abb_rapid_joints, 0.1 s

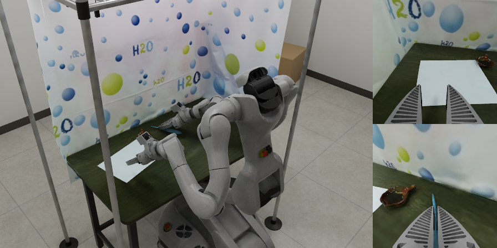R joints -60 -13 -24 -109 19 -57 -1, 631 10 19, 71 40 -58, 48 -88 -1, 6. L joints 112 21 -33 -159 -77 64 48, 391 352 106, 75 15 -64, 19 -98 0, 59. Camera -803 1018 1233, 63 -53 -56, -64 -77 0
T_ROB_R: MoveAbsJ [-60.4,-13.4,-24.4,-109.0,18.5,-56.6,-1.5], vmax, fine, tool0;
T_ROB_R: g_MoveTo 5.8;
T_ROB_L: MoveAbsJ [111.7,21.4,-33.0,-159.2,-76.7,64.3,48.0], vmax, fine, tool0;
T_ROB_L: g_MoveTo 59.2;

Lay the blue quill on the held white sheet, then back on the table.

T_ROB_R: g_MoveTo 3.3;
T_ROB_L: MoveAbsJ [111.7,21.4,-33.0,-159.2,-76.7,64.2,48.1], vmax, fine, tool0;
T_ROB_L: g_MoveTo 59.7;
